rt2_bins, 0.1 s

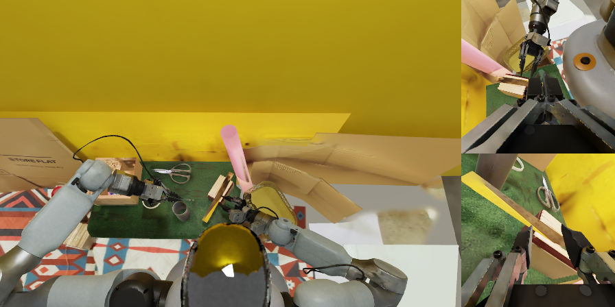R 360 54 99, 44 81 -38, 78 -13 61, 36. L 297 183 307, -2 -81 -58, -96 17 -20, 3. Camera 53 3 1261, 42 2 -91, 8 -100 1

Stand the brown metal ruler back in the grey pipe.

0 123 130 127 127 114 134 161 128 134 128 128 134 133 255
